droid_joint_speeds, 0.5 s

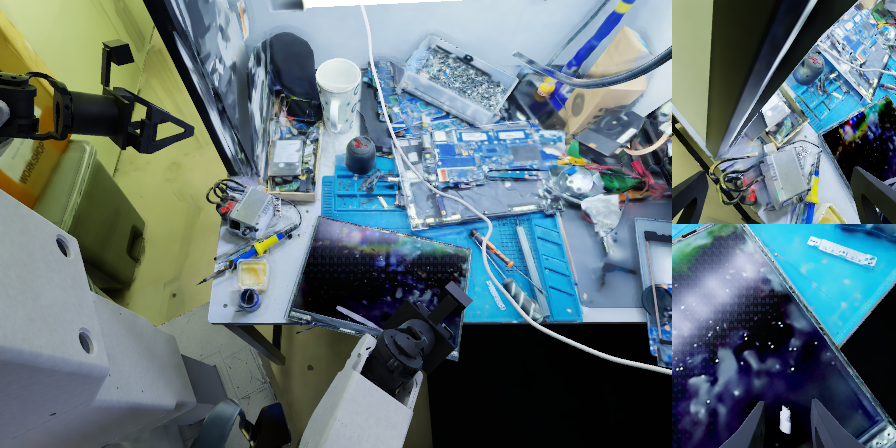R joints -5 -36 34 100 -52 -41 -24, 548 -180 21, 60 16 -78, 25 -97 0, 28. L joints -48 -1 8 -151 43 47 -25, 297 251 245, 79 -1 -62, 28 -89 37, 89. Camera 344 -248 760, 17 39 -90, 89 -46 -3

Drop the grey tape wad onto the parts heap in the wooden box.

[0.00, 0.00, 0.00, 0.00, 0.00, 0.00, 0.00, 1.00, 0.00, 0.00, 0.00, 0.00, 0.00, 0.00, 0.00, 0.01]
